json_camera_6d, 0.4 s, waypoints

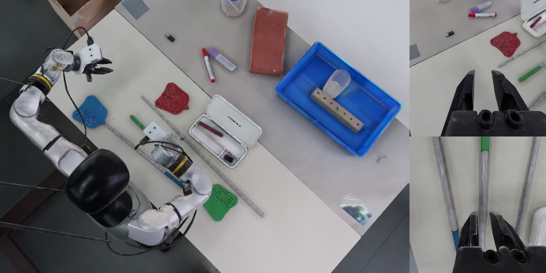R -125 46 1421, -14 13 98, 69 -70 19, 16. L -303 -222 1372, 74 -2 68, 25 94 -24, 22. Camera 1431, 1 -25 -97
{"right": {"position": [-0.125, 0.046, 1.421], "rotation": [-0.710, -0.704, -0.008, 0.689, -0.698, 0.195], "gripper": 0.016}, "left": {"position": [-0.303, -0.222, 1.372], "rotation": [0.629, -0.346, -0.696, 0.250, 0.938, -0.241], "gripper": 0.022}}

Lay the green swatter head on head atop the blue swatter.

{"right": {"position": [-0.122, 0.045, 1.421], "rotation": [-0.695, -0.719, 0.003, 0.706, -0.682, 0.192], "gripper": 0.017}, "left": {"position": [-0.307, -0.226, 1.371], "rotation": [0.629, -0.354, -0.693, 0.262, 0.935, -0.240], "gripper": 0.024}}
